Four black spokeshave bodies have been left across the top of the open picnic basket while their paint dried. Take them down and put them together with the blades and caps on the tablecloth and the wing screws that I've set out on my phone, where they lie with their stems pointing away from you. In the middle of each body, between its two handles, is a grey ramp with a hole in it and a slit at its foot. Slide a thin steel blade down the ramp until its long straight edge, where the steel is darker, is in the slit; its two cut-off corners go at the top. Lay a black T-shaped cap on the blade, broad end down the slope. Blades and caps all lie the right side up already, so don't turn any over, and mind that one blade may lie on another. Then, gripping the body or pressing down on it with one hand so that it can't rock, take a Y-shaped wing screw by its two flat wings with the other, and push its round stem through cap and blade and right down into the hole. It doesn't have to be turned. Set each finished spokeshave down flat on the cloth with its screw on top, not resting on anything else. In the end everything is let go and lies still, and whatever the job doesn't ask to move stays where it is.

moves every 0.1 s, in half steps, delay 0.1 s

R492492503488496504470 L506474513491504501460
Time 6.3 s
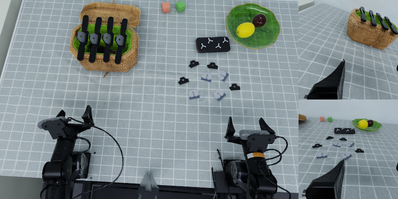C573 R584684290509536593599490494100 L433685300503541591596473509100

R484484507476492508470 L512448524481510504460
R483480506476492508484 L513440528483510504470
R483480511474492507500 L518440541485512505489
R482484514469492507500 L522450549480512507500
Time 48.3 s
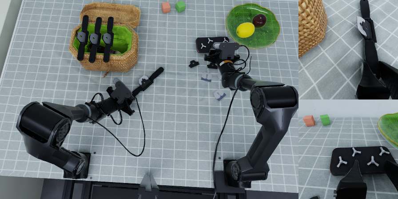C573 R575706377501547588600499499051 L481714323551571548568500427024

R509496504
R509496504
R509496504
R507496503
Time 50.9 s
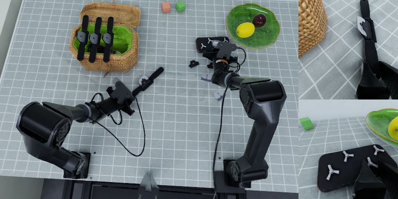C573 R579710381520544587598499478022 L481714323551571548568500427024

R495508496496498500494
R495498496497498501504
R497488497
R495478490
R495472481
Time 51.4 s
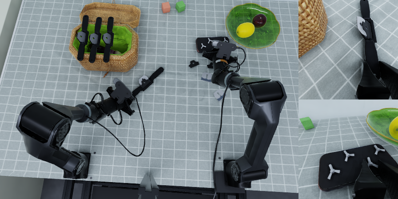C573 R578710380519546587598499479022 L481714323551571548568500427024

R499474485
R505474493
R508474501505502498500
R509474504505502498500
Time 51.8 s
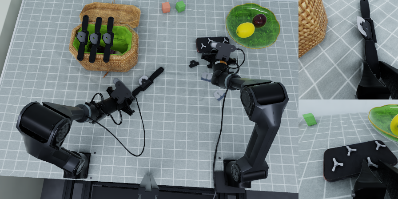C573 R577710377518548586598499480022 L481714323551571548568500427024

R509474504507502498500
R509474505506504500500
R509476505506504500500
R507480505506502500500
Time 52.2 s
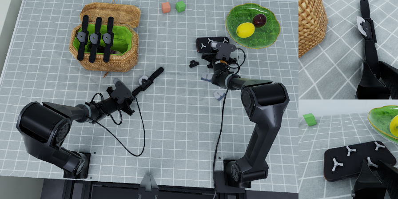C573 R577709377518548586598499480022 L481714323551571548568500427024

R505486504
R503492503
R501494503
R499496502
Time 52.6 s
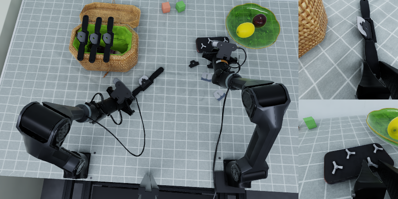C573 R577708378519547586598499479022 L481714323551571548568500427024

hold
hold
hold
hold
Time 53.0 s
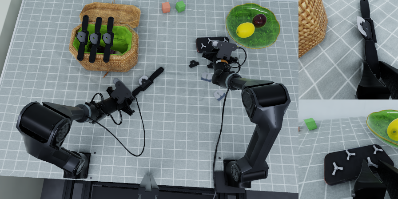C573 R577707378519546587598499479022 L481714323551571548568500427024

R472478485493488506500
R441456469487476512500
R421462461477470515500
R412482455473468513500
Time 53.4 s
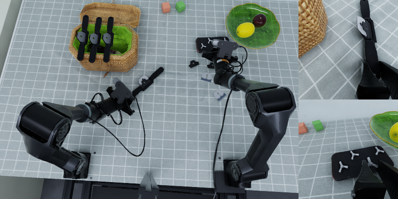C573 R573702375512549586599503485022 L481714323551571548568500427024

R429502462476476508500
R430512460474476505500
R426514458473474504500
R433512461475476503500
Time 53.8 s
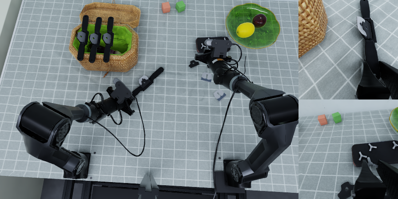C573 R561700370497559581600507499022 L481714323551571548568500427024

R431508462476476501500
R426504463476474501500
R433500468478476500500
R429500466479476498500
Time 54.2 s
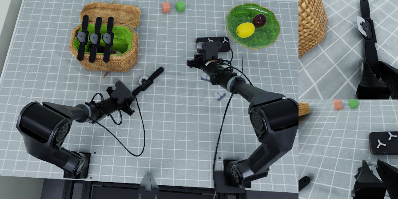C573 R550701363486569571599508512022 L481714323551571548568500427024

R426500463478474496500
R434500466480476496500
R432500465479476494500
R427500461478474489500
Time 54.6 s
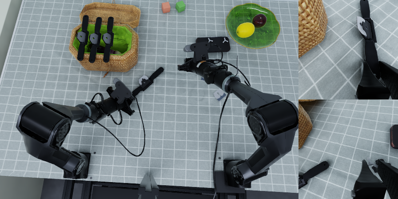C573 R539701357478576561597508524022 L481714323551571548568500427024

R435500464480478490500
R433504461481478488500
R432508459478476485500
R441510464480478486500
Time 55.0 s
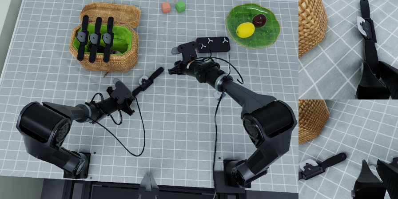C573 R528700352475582551593506536022 L481714323551571548568500427024

R438512461481478484500
R433512457481476482500
R439512459483480483500
R437510458483480478500
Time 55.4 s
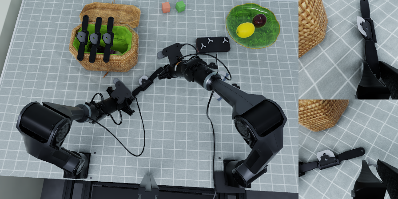C573 R517700346475588541588502548022 L481714323551571548568500427024

R435510458483480476500
R441510460485482477500
R449514461487484478500
R457516466489486479500
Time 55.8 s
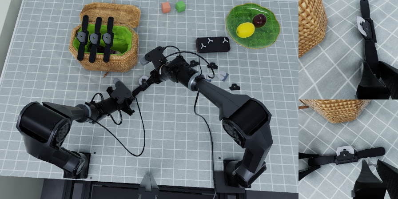C573 R506700340481592533582497558022 L481714323551571548568500427024

R464516471490488481500
R471514476493492484500
R478512481492494486500
R483512483494496487500
